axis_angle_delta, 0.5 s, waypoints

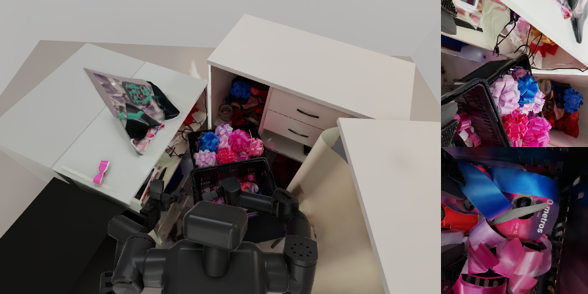R 408 -41 27, 0 0 -100, 92 39 0, 56. L 381 216 323, 82 -16 -55, -18 -98 0, 82. Camera -86 4 1373, 54 0 -84, 4 -100 3

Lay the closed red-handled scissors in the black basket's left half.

right position: 0.3 -0.6 11.0; rotation: 0.82 -0.21 0.53 0.2; gripper: 5.6
